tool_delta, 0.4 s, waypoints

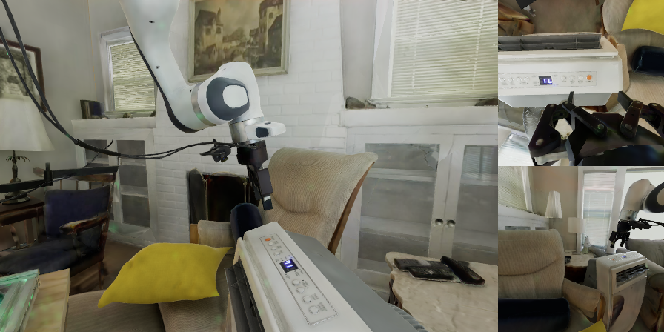R 41 185 619, 22 97 5, -19 -1 98, 88. Camera 514, 0 14 99, 100 -1 0

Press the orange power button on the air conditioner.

R507497492501500499499
